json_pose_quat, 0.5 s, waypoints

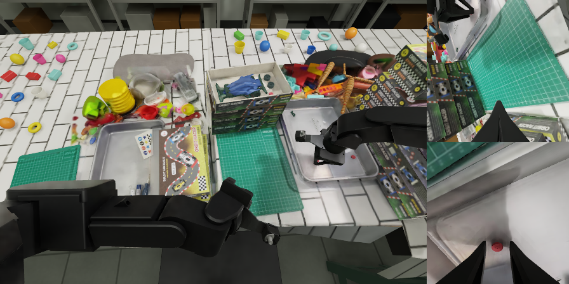R 471 -311 15, -2 2 -100, 94 -34 -2, 28. L 341 -48 112, 55 -47 -69, -63 31 -71, 0. Base. Camera 220 23 580, 49 0 -87, 0 -100 -1
{"right": {"position": [0.471, -0.311, 0.015], "rotation": [0.012, -0.818, -0.575, 0.004], "gripper": 0.028}, "left": {"position": [0.341, -0.048, 0.112], "rotation": [0.133, -0.455, 0.798, -0.370], "gripper": 0.000}, "base": [0.000, 0.000, 0.000]}

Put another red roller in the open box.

{"right": {"position": [0.471, -0.312, 0.018], "rotation": [0.006, -0.818, -0.575, 0.007], "gripper": 0.005}, "left": {"rotation": [0.133, -0.455, 0.799, -0.371]}, "base": [0.000, 0.000, 0.001]}
